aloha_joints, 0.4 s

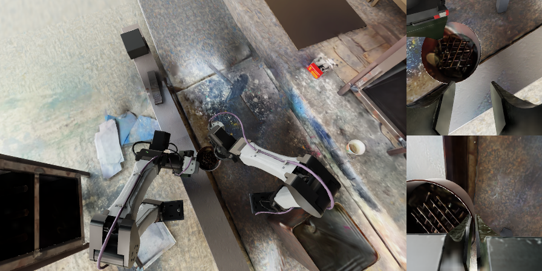R joints 43 93 47 -19 3 22, 231 -30 404, 34 25 -91, 36 -93 -11, 4. L joints -15 73 38 -46 54 87, 172 86 470, -11 -81 -58, -97 22 -11, 49. Camera 40 44 1271, 31 -1 -95, -9 -100 -1
[-0.253, 1.269, 0.660, -0.802, 0.939, 1.514, 0.56, 0.747, 1.616, 0.818, -0.337, 0.058, 0.387, 0.05]

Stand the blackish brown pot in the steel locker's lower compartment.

[-0.269, 1.248, 0.660, -0.796, 1.020, 1.546, 0.57, 0.764, 1.586, 0.855, -0.319, 0.030, 0.371, 0.00]
